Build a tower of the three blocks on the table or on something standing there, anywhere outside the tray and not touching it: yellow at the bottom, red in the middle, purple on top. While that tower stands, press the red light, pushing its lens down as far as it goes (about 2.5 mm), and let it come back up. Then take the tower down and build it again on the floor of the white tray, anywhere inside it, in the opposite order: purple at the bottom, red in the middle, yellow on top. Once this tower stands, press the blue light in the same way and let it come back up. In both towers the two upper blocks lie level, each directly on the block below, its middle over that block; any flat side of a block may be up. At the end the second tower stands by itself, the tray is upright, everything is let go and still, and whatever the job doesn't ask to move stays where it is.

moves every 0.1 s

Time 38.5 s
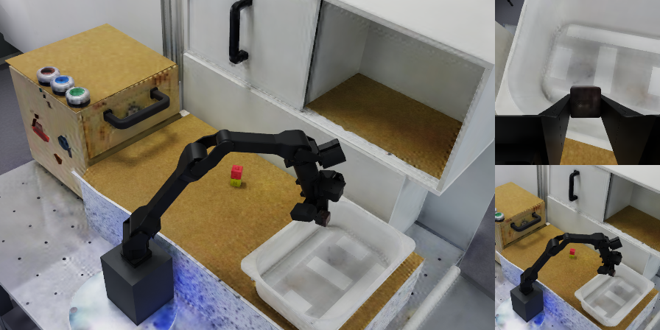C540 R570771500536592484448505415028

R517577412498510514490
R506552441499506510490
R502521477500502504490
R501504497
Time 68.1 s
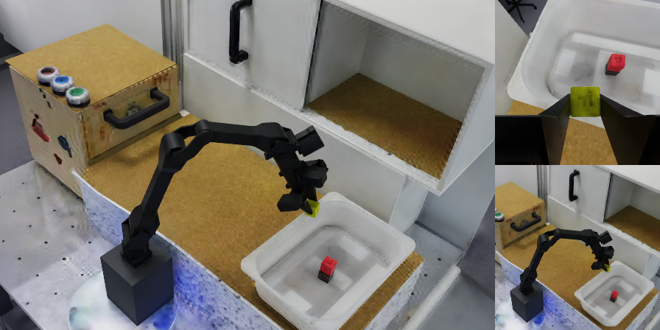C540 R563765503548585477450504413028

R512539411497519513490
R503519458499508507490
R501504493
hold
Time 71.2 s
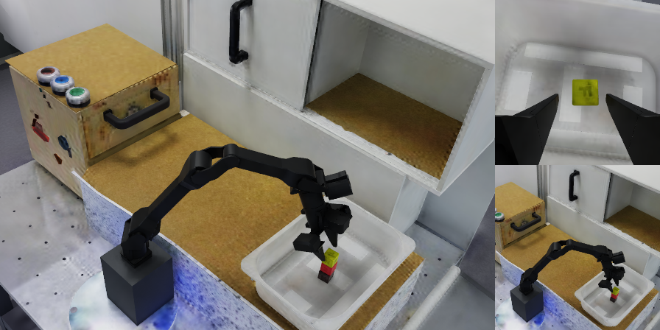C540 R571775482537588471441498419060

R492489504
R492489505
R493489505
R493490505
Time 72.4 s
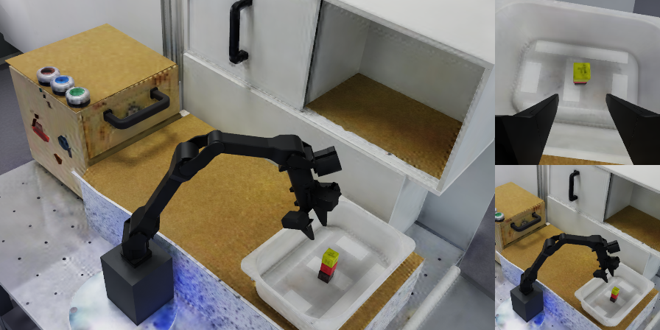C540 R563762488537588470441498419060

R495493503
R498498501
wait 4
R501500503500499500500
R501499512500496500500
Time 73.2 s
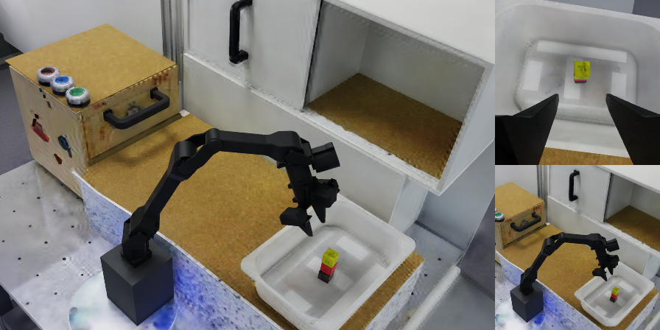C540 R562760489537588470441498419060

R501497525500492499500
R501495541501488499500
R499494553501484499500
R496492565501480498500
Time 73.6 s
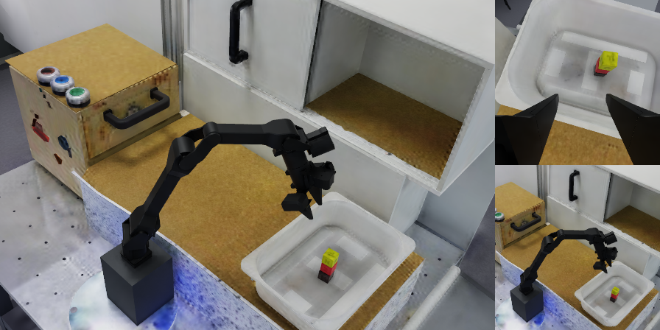C540 R562758507543588479456499410060

R490492576501477498500
R484489585501474498500
R475488591501472497500
R465487595502470497500
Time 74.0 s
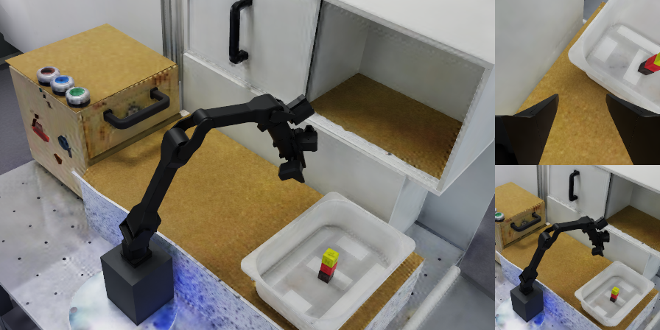C540 R554754541550586497492502400060

R454486598502468497500
R442486599502466497500
R430484597502464497500
R418484592502463497500
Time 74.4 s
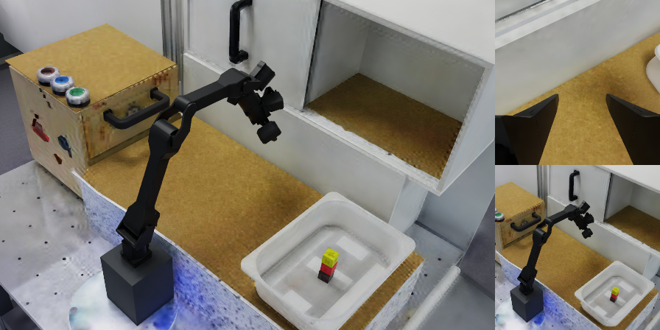C540 R534750576549585520533504406060

R407482586503463496500
R397482576504463496500
R389481566505462496500
R383482553504462497500
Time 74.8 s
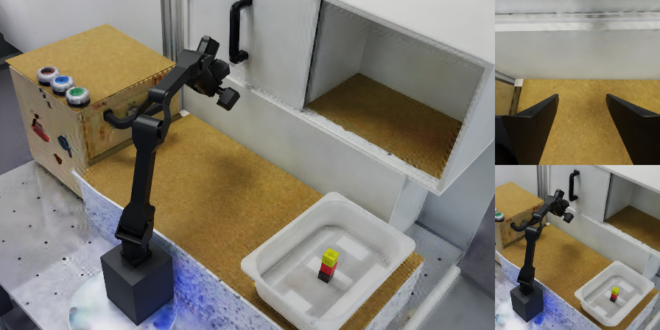C540 R488742610532580550580505440060

R380483541504463497500
R379482527505464497500
R380483515505465497500
R385483503505467498500
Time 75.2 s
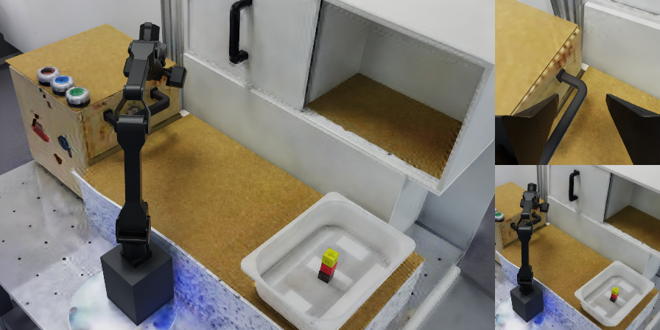C540 R439735621506576565599504486060

R392484493505468498500
R399485485505470499500
R409485480505473499500
R419487475504476499500
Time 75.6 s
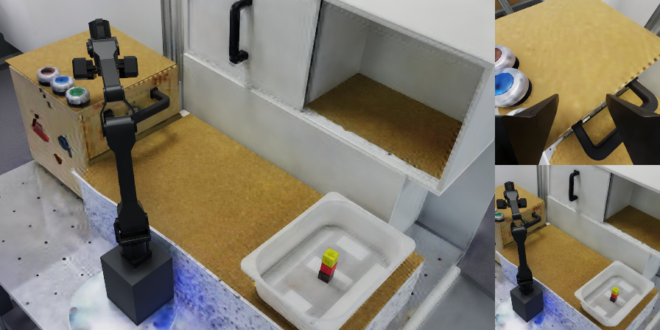C540 R400730614480572567596502526060

R432488474504479499500
R444490475503482500500
R456492478503486500500
R469494483502490500500
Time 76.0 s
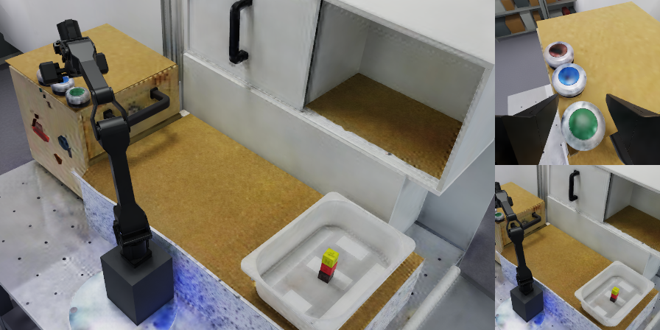C540 R379726605465569563588501548060

R482496490501494500500
R494499497
hold
hold
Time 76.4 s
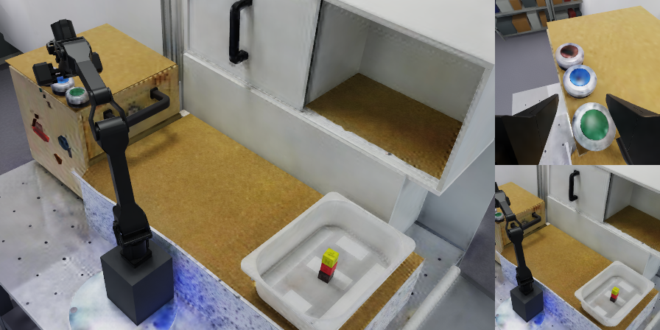C540 R376725604463569562586500551060

hold
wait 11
R497500504500500500477
R494501509500500500477
R494501511501500500469
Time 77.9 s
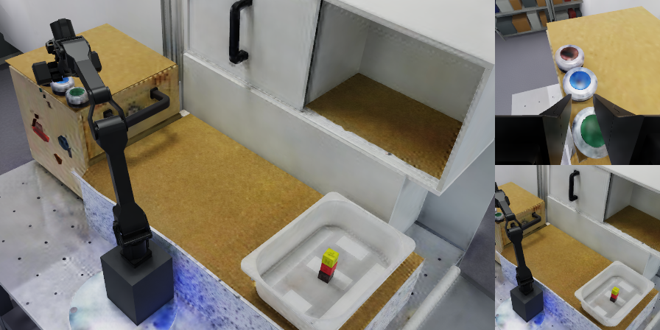C540 R374726606463569562586500551027

R494502511501500500488
R494502511500500500473
R494502511500500500494
R494503511
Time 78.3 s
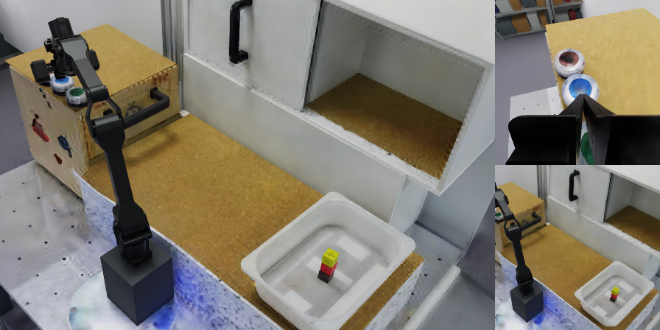C540 R372727610463569563586500551000

R494504511
R495505510
R495506510
R495507509
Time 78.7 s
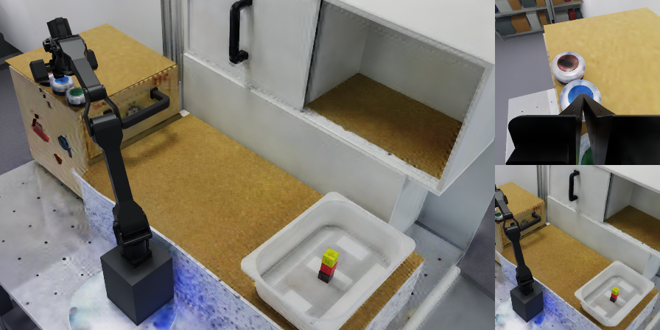C540 R370729614463569562586500551000

R495509508
R497509506
R498510505
R499511502
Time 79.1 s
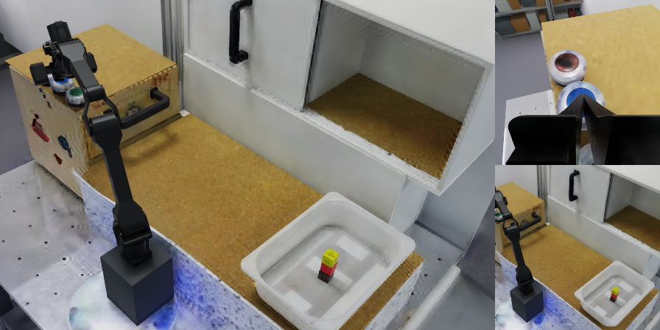C540 R368733616463569563586500551000

R500509501
R500507500
R500505500
R500506500
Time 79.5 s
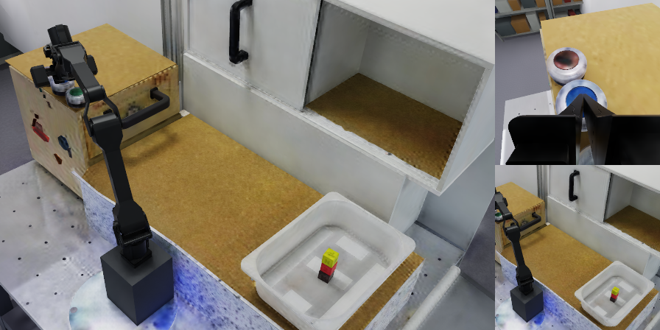C540 R368735616462568563586500551000

R500506500
R500499500
R500493500
R502491496499501500522
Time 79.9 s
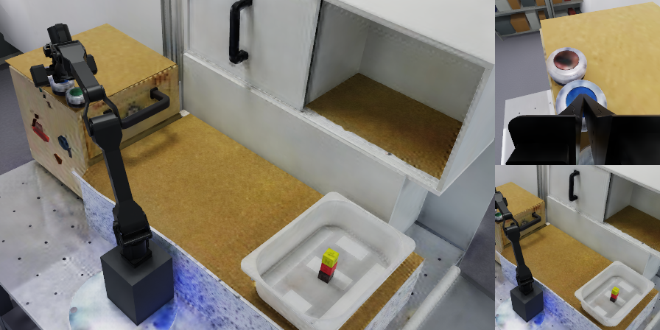C540 R368734616463569562586500551002

R505490492500501500522
R503492494500500500517
R503493495500500500519
R505491494500500500521
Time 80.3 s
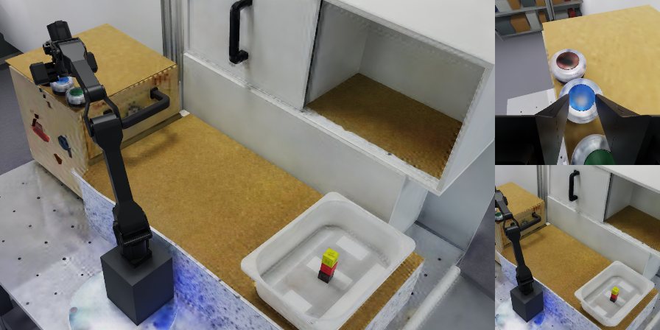C540 R369731614463569563586500551039

R505489492500500500532
R505488492500500500519
R505488493500500500532
R505488493500500500519
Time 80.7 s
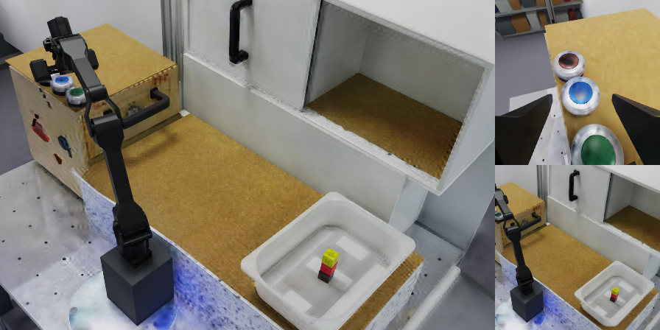C540 R371727611463569562586500551075

R505488493500500500511
R505488493
R503493495
R501497498
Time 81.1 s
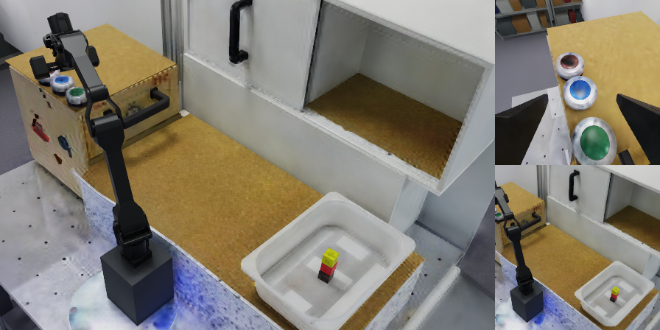C540 R372723609463569562586500551086

hold
hold
hold
hold
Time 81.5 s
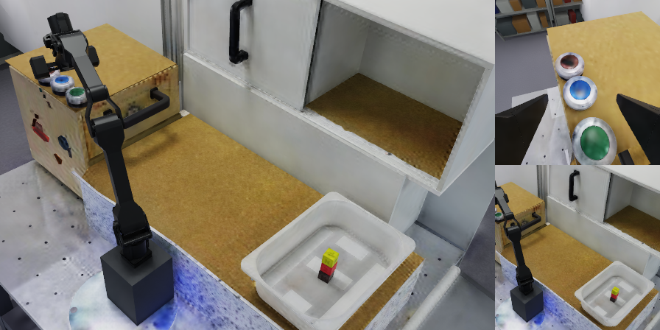C540 R372723609463569563586500551086

hold
hold
hold
hold
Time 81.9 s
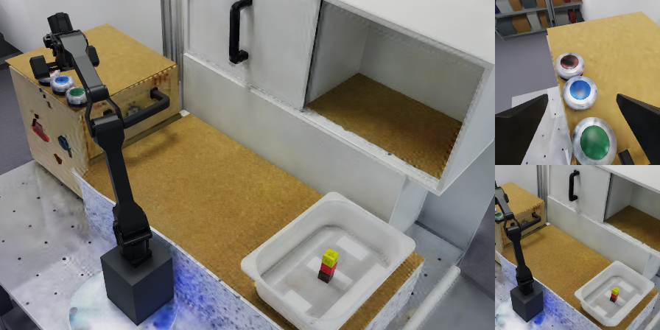C540 R373723609463569563586500551086

hold
hold
hold
hold
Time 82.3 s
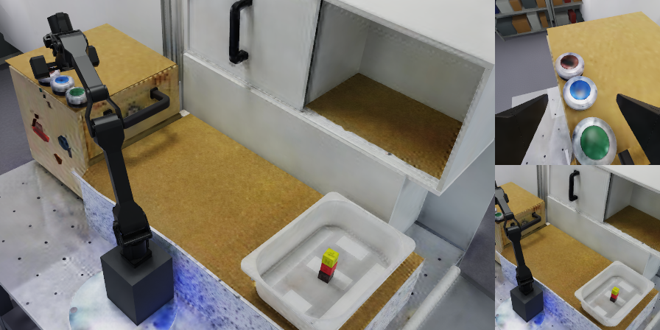C540 R373723609463569563586500551086

done
